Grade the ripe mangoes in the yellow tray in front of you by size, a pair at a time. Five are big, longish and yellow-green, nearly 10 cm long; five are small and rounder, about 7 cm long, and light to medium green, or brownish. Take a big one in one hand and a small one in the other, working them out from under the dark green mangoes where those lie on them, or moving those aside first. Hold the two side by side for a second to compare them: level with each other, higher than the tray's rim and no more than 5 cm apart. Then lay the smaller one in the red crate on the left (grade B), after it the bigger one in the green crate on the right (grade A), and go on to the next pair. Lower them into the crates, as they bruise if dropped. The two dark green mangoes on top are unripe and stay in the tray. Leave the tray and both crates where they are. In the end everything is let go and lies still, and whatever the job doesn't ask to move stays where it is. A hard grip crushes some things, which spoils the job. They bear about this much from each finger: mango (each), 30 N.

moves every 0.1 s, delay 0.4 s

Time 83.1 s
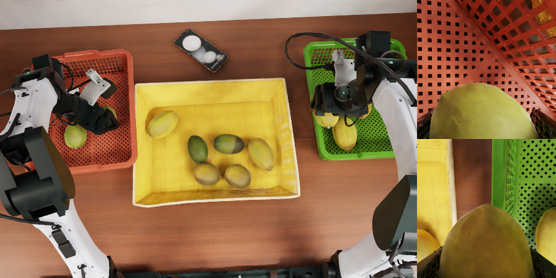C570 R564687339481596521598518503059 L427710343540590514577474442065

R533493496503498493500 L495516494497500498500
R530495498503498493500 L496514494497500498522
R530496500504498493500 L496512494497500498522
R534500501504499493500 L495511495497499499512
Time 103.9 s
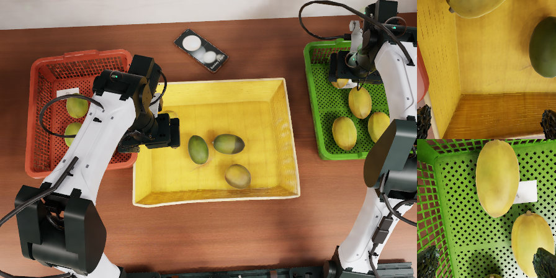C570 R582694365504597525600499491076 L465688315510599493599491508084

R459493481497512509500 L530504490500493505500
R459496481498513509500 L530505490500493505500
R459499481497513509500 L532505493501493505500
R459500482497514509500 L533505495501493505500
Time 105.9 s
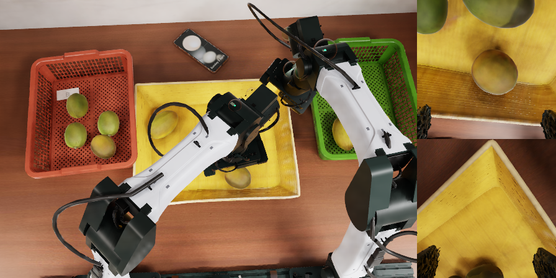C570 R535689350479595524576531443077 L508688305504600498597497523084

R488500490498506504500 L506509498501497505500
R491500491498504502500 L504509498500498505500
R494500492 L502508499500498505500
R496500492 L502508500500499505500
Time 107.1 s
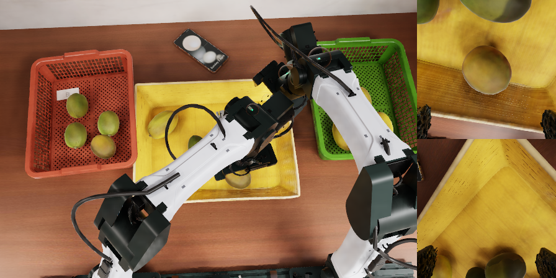C570 R530688347473593524565536433080 L511690304499600498596502528084

hold
L500510498500502500500
L500519497500504500500
L498531494499506501505
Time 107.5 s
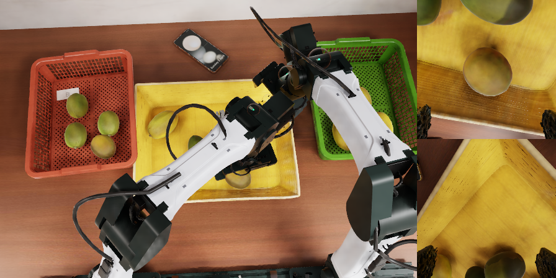C570 R530688346473593524564536433080 L511690305498600499596502528084

L493538490498508502505
L492539490498507502500
L492538490498506502500
L493533492499505502500
L494530493498504502500
L494525494498503502500
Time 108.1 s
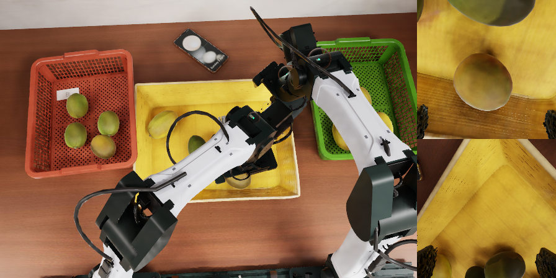C570 R530688346473593524564536433080 L512699304499600500597501526089

L494522495498503502500
L494518495498503502500
L495516496499503502500
L496514497499503501500
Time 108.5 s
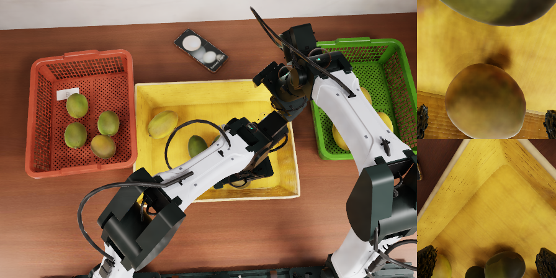C570 R530688346473593524564536433080 L512708303499600500597501523089

L497513498499503501500
L497511497498503502495
L496509496498502502495
L496506497499502501492
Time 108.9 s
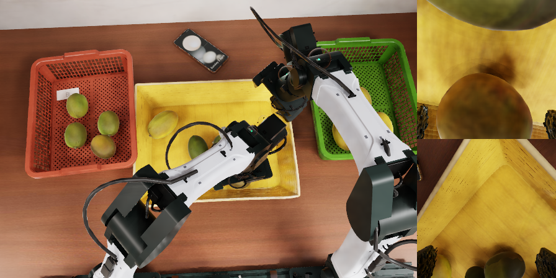C570 R530688346473593524564536433080 L512711304499600500597501523089

L497503498499502500492
L497503497499502500492
L497503497499502500492
L497503497499502500492
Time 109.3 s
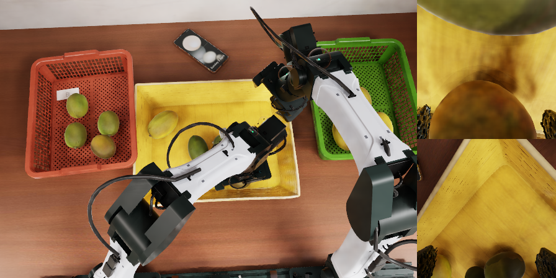C570 R530688346473593524564536433080 L512713304498600499597502523083

L497503498499502500492
L498501498500501500492
L499500499500500500492
L499500499500500500492
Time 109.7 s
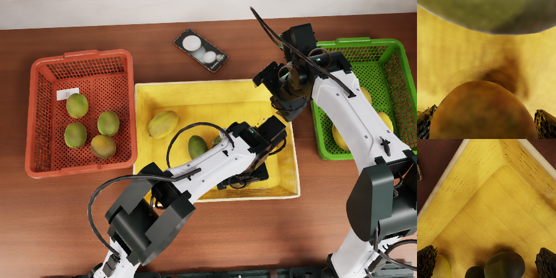C570 R530688346473593524564536433080 L512714303498600499597502522071

L499500499500500500495
L499500499500500500495
R491501499 L501492502500500500506
R483501497 L504483506
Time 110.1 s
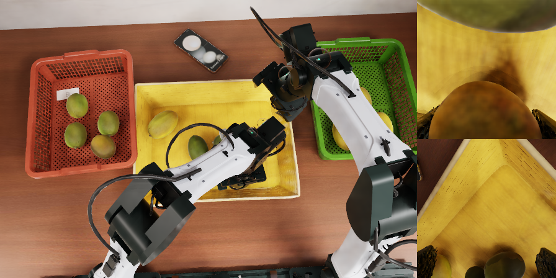C570 R530688346473593524564536433080 L512714303498600499598503521065

R473502496 L498473506
R470503495 L495464510502500497500
R469503496 L489463509504501494500
R469504497499503501500 L486458511507501490500
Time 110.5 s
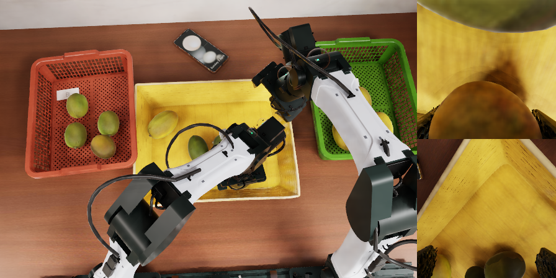C570 R528688346473593524565536433080 L511714303497600498598504521065

R469505499499504501500 L480460507507502488500
R468506500499504500500 L476466503506502488500
R467507501499504500500 L474472500505503489500
R466508503499504500500 L474475499505504489500
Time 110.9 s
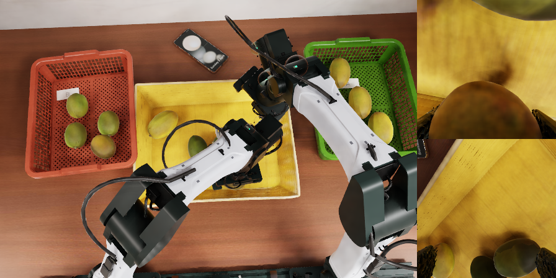C570 R518688343472593524567537436080 L507709302495600496598506519065

R466508504499505500500 L474475499505504488500
R466508505499505500500 L474476499505504488500
R466508504499505500500 L475477499505505488500
R466508503499504500500 L476478500506505489500
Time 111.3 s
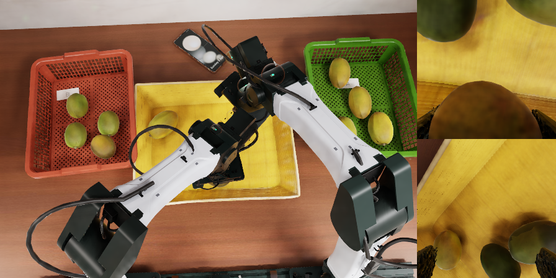C570 R507688340472593524567537436080 L497701301504600501598496518065

R466509502499504499500 L476479500506506489500
R466509502499504499500 L477480501506506488500
R466510501498504499500 L477480501506506488500
R467511501498504499500 L478480501506506488500
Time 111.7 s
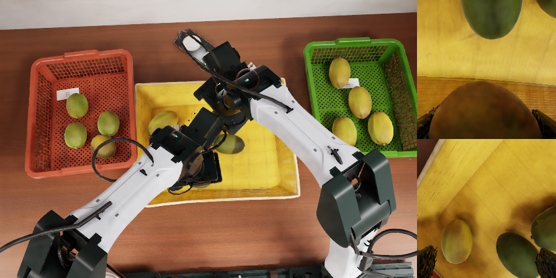C570 R496689338471593525567538436080 L487697300513599505598486516065

R478510503498504499500 L488483502505505491500
R481510503498504499500 L490484501505506491500
R482510504498504498500 L490485499504506491500
R483510504499504499500 L491486500504504492500
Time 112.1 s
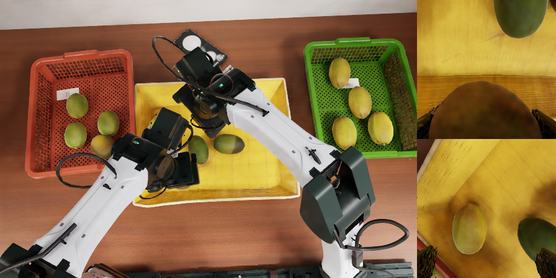C570 R484689337471592525567538436080 L477694299522597508597477513065

R486512503499503499500 L495486500505505491500
R489511504499503499500 L496487500505505490500
R488510505499503499500 L495487500505505489500
R487510505499503499500 L496486502506505488500
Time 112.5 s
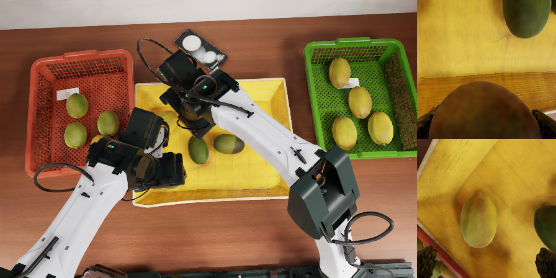C570 R477689336471592525566538436080 L471692299528595511595471509065

R488511503498503498500 L498485502506505488500
R489512503498502498500 L498485502507505488500
R492512504498502498500 L501486502506505490500
R492512504498502498500 L501486502506504490500
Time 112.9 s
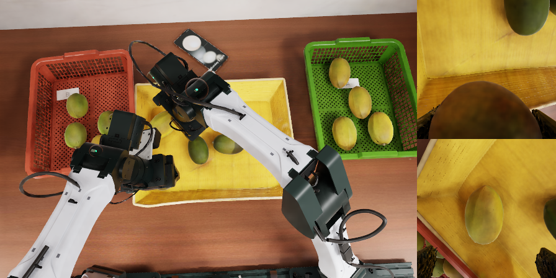C570 R474689335471592526566539435080 L468691298535593512593465505065

R491511504499503499500 L500486503506504491500
R491512503 L499486503505503492500
R493511503 L502487503505503494500
R495511505 L504488502504502495500
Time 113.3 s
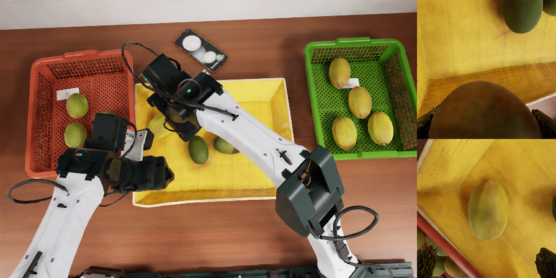C570 R471689335472592525566538435080 L466690298542590513591458501065

R497512506 L504488501503501495500
R497511507 L503489502503500496500
R497512506 L503489502502500496500
R498510505 L502491502502500497500
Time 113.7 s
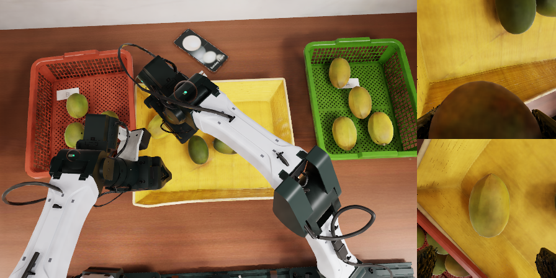C570 R470689334472593525566538435080 L465689298546588514589454498065

R499505503 L502493503
R499500503 L501493504
R499498502 L501494504
L500495504
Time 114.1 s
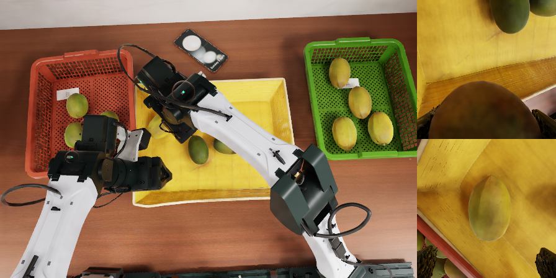C570 R469692335473593525565537434080 L465688298548587515588452497065

L500496503
L499497502
L499499501
hold
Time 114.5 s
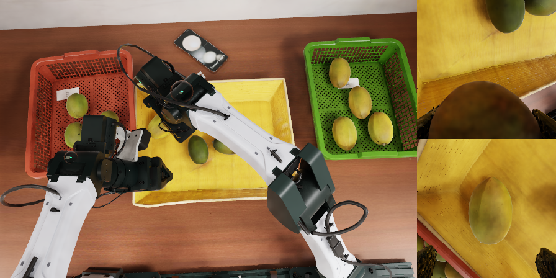C570 R469692335473593525565537433080 L466687298549586515587451497065

hold
hold
hold
R498507501496503501500
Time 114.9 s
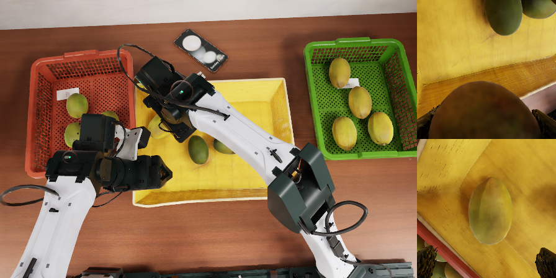C570 R469692335473593525565537433080 L466686298549586516587451497065

R496515502492506502500
R494524500487510504500
R493531497484513505500
R494531498485513505500
R495530499487511505500
R494526500491507504500
R493523502495504504500
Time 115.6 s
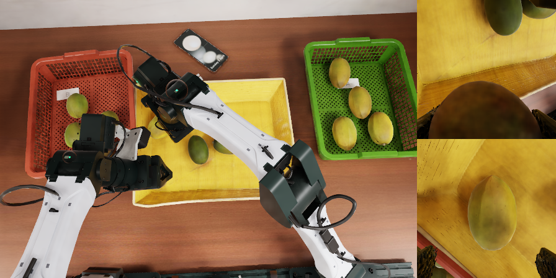C570 R466697336473594521560534428080 L466686298549586516587451497065

R494519502496502502500
R497516500497501501500
R498514499497501501500
R498511499
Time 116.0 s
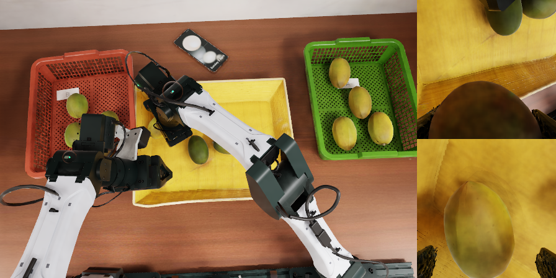C570 R464707336472595515552528419080 L466686298549586516587451497065

R499511498
R499512498497500500500
R498510499497500500500
R495506501
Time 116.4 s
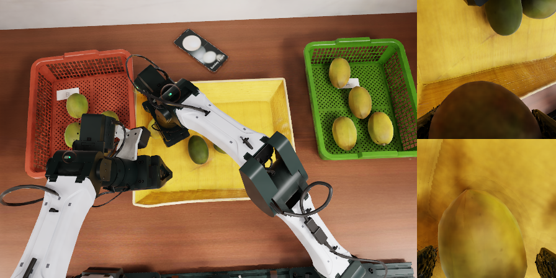C570 R462712338471594515550528418080 L466686298549586516587451497065

R496502500498500501495
R499502497497500501495
R501503495497500500492
R501502495497500500492
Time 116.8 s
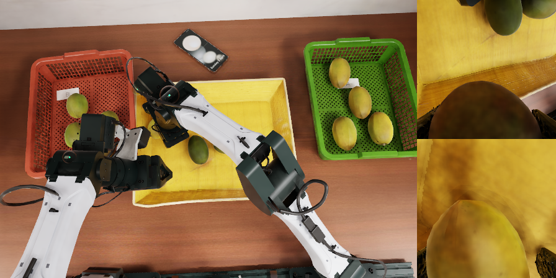C570 R461715338471595514550528418080 L466686298549586516587451497065

R501502496497500500492
R501502496497499500492
R500502497498499500492
R500501498499500500492
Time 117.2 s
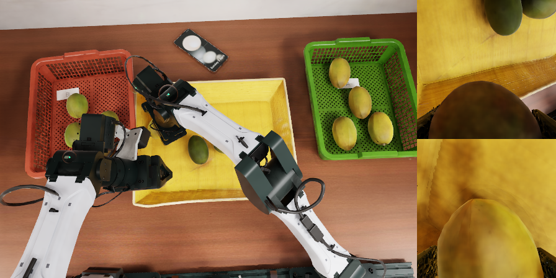C570 R460715339471594515550528418072 L466686298549586516587451497065

R500500499499500500492
R500500499500500500492
R500500500500500500495
R500500499500500500495
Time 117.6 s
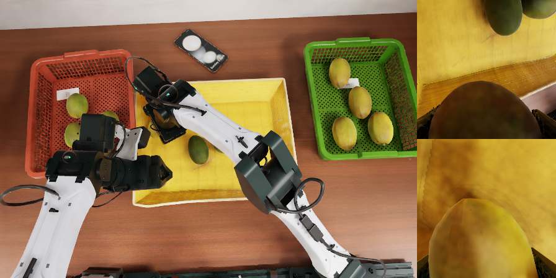C570 R461715338471595513550527418061 L466686298549586516587451497065

R497491503500500500506 L498498508
R494483507 L495497516
R497469510501499502500 L493496526
R501457513504498504500 L494500529
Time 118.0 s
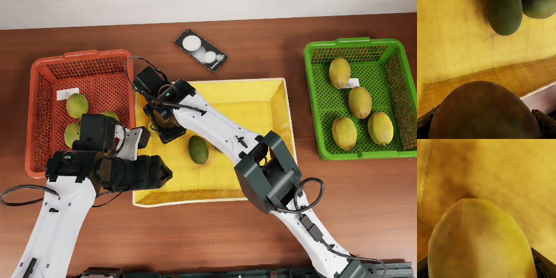C570 R461715338471595513550527418060 L465686298549586516587451497065

R512453514507491504500 L496502531
R520455517511484504500 L498502532
R528454514513478504500 L499503532
R530448512515475506500 L501504532
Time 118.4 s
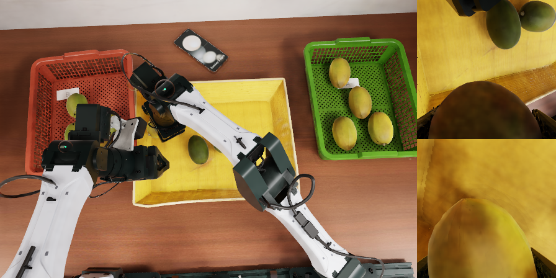C570 R461712338474596509551522417060 L464684305549585518587451497065

R531445506516473506500 L502505532
R530448499516472506500 L503506531
R520459496513478504500 L503506520497501499500
R516464493513477504500 L504507517497501499500
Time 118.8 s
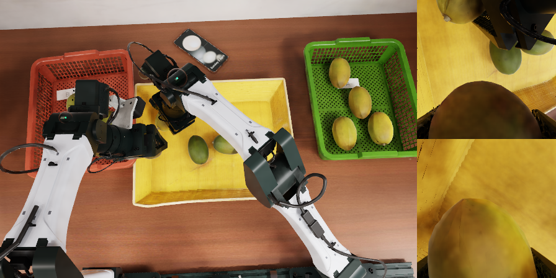C570 R468708342472595509560525424060 L462684316548586518587452496065

R514468491513477504500 L504506516497501499500
R513470491511481504500 L505507514
R511468495512480505500 L505508509497500499500
R508469496514478505500 L505507507497500499500
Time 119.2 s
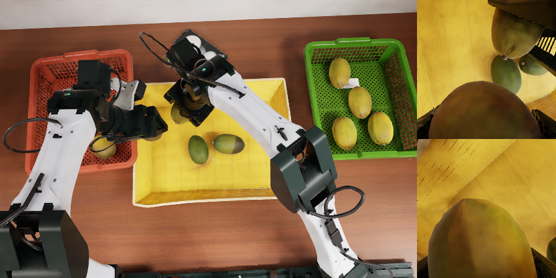C570 R477699343465593512574535442060 L462684326548586518587452496065

R508471494515474505500 L505506508497500499500
R507472493516473505500 L505507510497500499500
R507472493516473506500 L505508509497500499500
R507471493515474506500 L505508507496500499500
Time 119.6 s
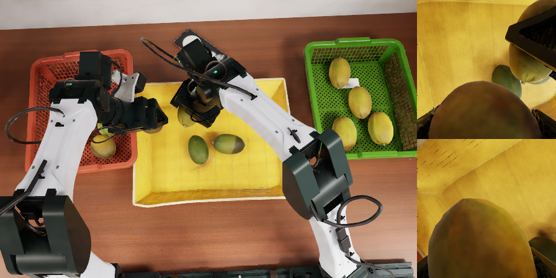C570 R480697340462592511582539459060 L462685330548586518587452496065

R505472494513479505500 L505508505496500499500
R504473495512481505500 L505508505496500499500
R504474493512482505500 L506508505496500499500
R504474494511485505500 L506508504496500499500
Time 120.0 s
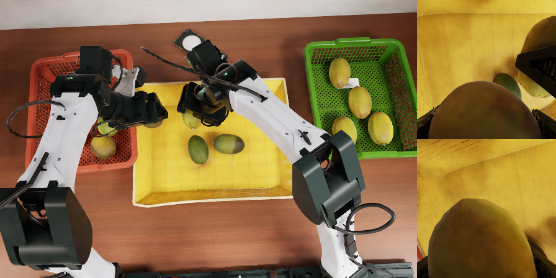C570 R483696339457590509588544483060 L462685334548586519587452496065

R503474496509490505500 L506508502496500499500
R501475498508493505500 L506507500496500499500
R501477498506496504500 L506507499496500499500
R502478498506497504500 L506507498496500499500
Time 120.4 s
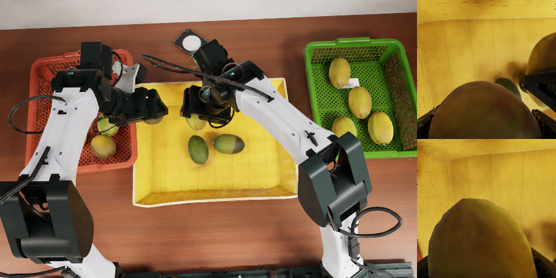C570 R484694337454589507589546501060 L462685336548586519587452496065

R502477499506498504500 L506508498496500499500
R501479500505498504500 L506508498496500499500
R500485500503499503500 L506507498497500499500
R500495500 L505504499
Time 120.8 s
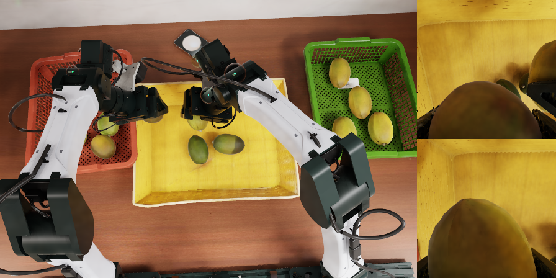C570 R485694337453588507588547508060 L462685337548586519587452496065

L503501499
R500503500
R500503500
R500503500
